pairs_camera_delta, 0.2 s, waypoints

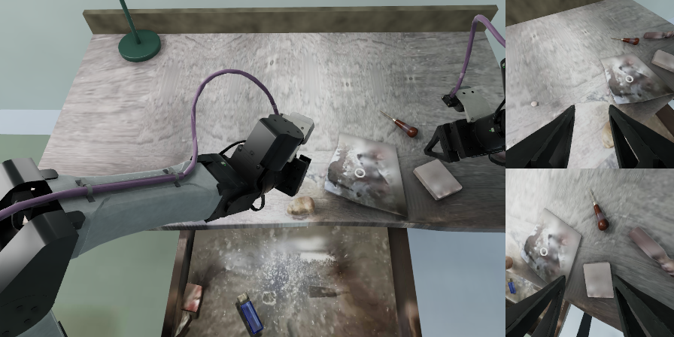R 373 -40 678, -24 20 95, 95 -17 27, 62. L 75 -19 668, 45 -21 87, 84 43 -33, 45. Camera 672, -5 -50 -86

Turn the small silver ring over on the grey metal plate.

R: position x=-9 y=-3 z=-10 rotation rx=+1.2 ry=-4.0 rz=+5.7 grip=-1 | L: position x=+33 y=+1 z=+7 rotation rx=-0.8 ry=-0.8 rz=-0.3 grip=+1
